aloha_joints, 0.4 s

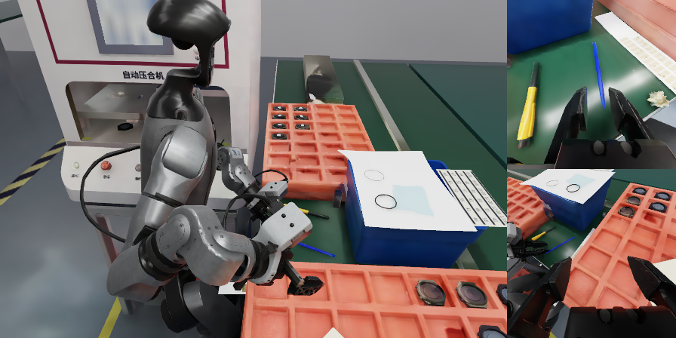R joints 21 -37 -71 -47 27 74 72, 168 -284 182, 76 31 -58, 34 -94 -5, 80. L joints -16 28 -49 -35 -39 51 33, 209 -41 24, 60 -55 -58, -67 -74 1, 30. Camera 33 -637 606, 14 82 -55, 99 -16 0
[-0.272, 0.489, -0.857, -0.619, -0.677, 0.888, 0.570, 0.37, 0.363, -0.652, -1.236, -0.821, 0.466, 1.289, 1.259, 1.00]

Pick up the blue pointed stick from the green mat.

[-0.298, 0.476, -0.865, -0.643, -0.675, 0.895, 0.570, 0.38, 0.363, -0.652, -1.236, -0.821, 0.466, 1.289, 1.259, 1.00]
